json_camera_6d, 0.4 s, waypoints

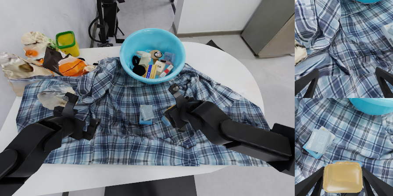R 98 49 518, -35 1 94, 80 -51 30, 63. L -223 69 482, 23 -17 96, 94 31 -17, 100. Base. Camera 569, 0 -50 -87
{"right": {"position": [0.098, 0.049, 0.518], "rotation": [-0.483, -0.858, -0.176, 0.802, -0.514, 0.304], "gripper": 0.063}, "left": {"position": [-0.223, 0.069, 0.482], "rotation": [0.268, -0.935, -0.231, 0.935, 0.310, -0.170], "gripper": 0.100}, "base": [0.000, 0.000, 0.000]}

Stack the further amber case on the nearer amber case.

{"right": {"position": [0.102, 0.049, 0.528], "rotation": [-0.477, -0.860, -0.179, 0.808, -0.510, 0.296], "gripper": 0.060}, "left": {"position": [-0.222, 0.070, 0.482], "rotation": [0.269, -0.935, -0.229, 0.935, 0.311, -0.172], "gripper": 0.100}, "base": [0.000, 0.000, 0.000]}
